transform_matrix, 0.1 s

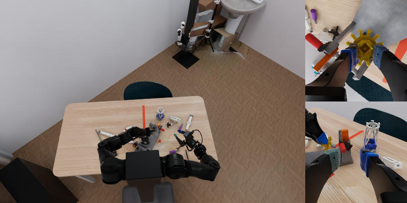R 256 -224 175, 74 65 -18, 66 -75 0, 31. L 309 -40 85, 27 -54 -80, 8 84 -54, 24. Camera -162 -38 1334, 50 -3 -86, -8 -100 -1
right matrix: 0.132 0.660 0.739 0.256 0.117 -0.751 0.650 -0.224 0.984 0.001 -0.176 0.175; gripper: 0.031
left matrix: -0.960 0.082 0.269 0.309 -0.080 0.837 -0.541 -0.040 -0.270 -0.540 -0.797 0.085; gripper: 0.024

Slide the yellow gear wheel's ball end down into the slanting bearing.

right matrix: 0.132 0.659 0.741 0.256 0.117 -0.752 0.648 -0.224 0.984 0.001 -0.176 0.175
left matrix: -0.959 0.108 0.262 0.311 -0.058 0.829 -0.556 -0.047 -0.277 -0.548 -0.789 0.093; gripper: 0.000
